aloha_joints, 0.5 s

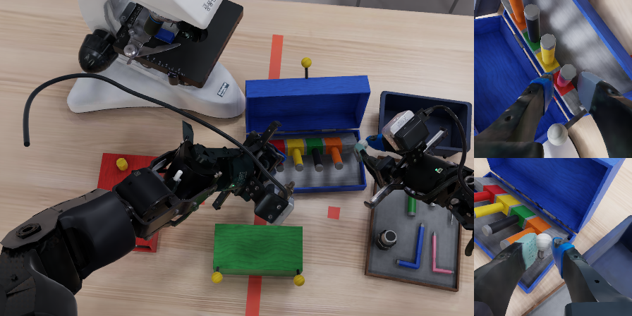R joints 34 38 -58 44 33 34 12, 377 -150 81, 55 62 -55, 74 -67 -1, 15. L joints -38 -19 71 60 42 -22 -8, 346 -19 57, 39 -57 -73, -58 47 -67, 21. Camera 37 13 890, 35 3 -94, 9 -100 0
[-0.667, -0.331, 1.231, 1.039, 0.731, -0.391, -0.138, 0.23, 0.593, 0.658, -1.012, 0.770, 0.580, 0.599, 0.217, 0.17]

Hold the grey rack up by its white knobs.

[-0.617, -0.461, 1.127, 1.266, 0.588, -0.513, -0.049, 0.22, 0.593, 0.658, -1.012, 0.770, 0.580, 0.599, 0.217, 0.00]
